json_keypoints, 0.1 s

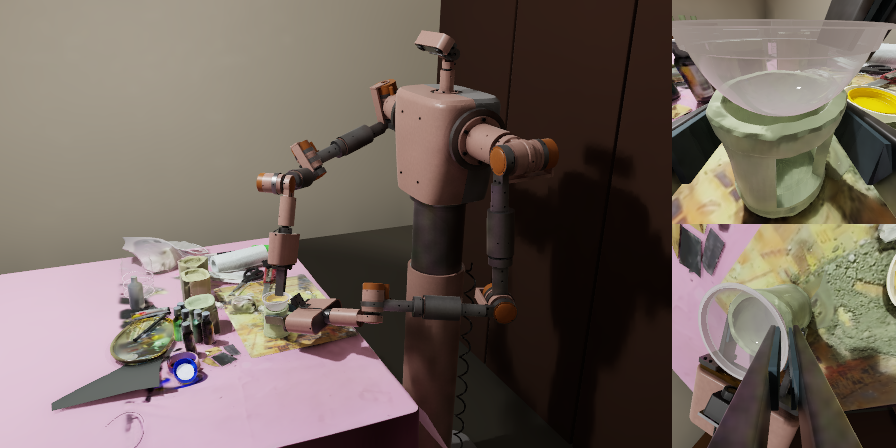R 534 104 107, 20 28 -94, -54 -76 -34, 5. L 551 139 60, 62 -76 -21, -77 -64 1, 69. Camera 948 1674 892, -32 -88 -34, -94 34 0
{"right": {"points": [510.5, 69.8, 220.1, 541.0, 113.0, 111.7, 527.5, 94.1, 103.2]}, "left": {"points": [476.4, 229.2, 85.1, 516.6, 110.3, 60.0, 585.2, 166.8, 59.5]}}

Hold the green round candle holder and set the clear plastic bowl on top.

{"right": {"points": [510.2, 69.4, 216.7, 539.7, 111.0, 107.6, 528.5, 95.4, 100.6]}, "left": {"points": [476.5, 229.1, 85.1, 518.5, 111.7, 60.0, 583.4, 165.3, 59.5]}}
